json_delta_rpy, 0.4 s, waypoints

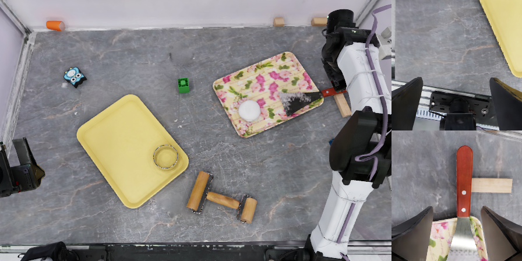R 497 -447 88, 16 -62 -76, -97 -23 -2, 61. L 188 344 230, 52 11 -85, 18 -98 -1, 84. Camera 64 -39 817, 35 2 -94, 0 -100 -2

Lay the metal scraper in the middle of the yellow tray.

{"right": {"position": {"x": -9.4, "y": -2.2, "z": -3.1}, "rotation": {"roll": 0.0, "pitch": 2.1, "yaw": -1.0}, "grip": 0.71}, "left": {"position": {"x": 3.2, "y": -0.8, "z": 11.4}, "rotation": {"roll": -0.4, "pitch": -2.9, "yaw": 0.0}}}
